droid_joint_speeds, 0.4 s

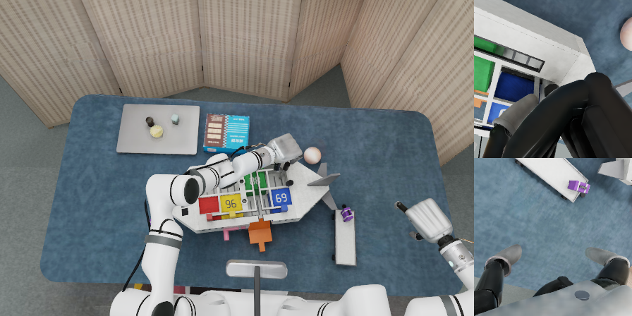R joints 7 -44 -4 -79 -112 85 7, 278 -439 246, 21 14 -97, 82 51 25, 74, tips 2 81 139, -6 146 148, -14 80 85, -30 80 74, -46 82 67. L joints -100 -92 4 -60 66 21 -9, 471 -108 165, -26 -19 -95, 56 -83 2, 34, tips 8 94 125, 27 124 145, 22 86 74, 40 82 70, 57 84 61. Camera -16 50 1337, 40 0 -92, 3 -100 1

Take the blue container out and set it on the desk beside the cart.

[0.51, 0.08, -0.04, -0.14, -0.43, -0.23, 0.02, 0.59, 0.001, 0.029, -0.026, -0.003, -0.041, -0.001, 0.000, 0.000, 0.000, 0.000, 0.000, 0.000, 0.000, 0.000, 0.000, 0.19, 0.67, 0.12, -0.93, -0.16, 0.32, 0.38, 0.58, 0.000, 0.000, 0.000, 0.000, 0.000, 0.000, 0.000, 0.000, 0.000, 0.000, 0.000, 0.000, 0.000, 0.000, 0.000]
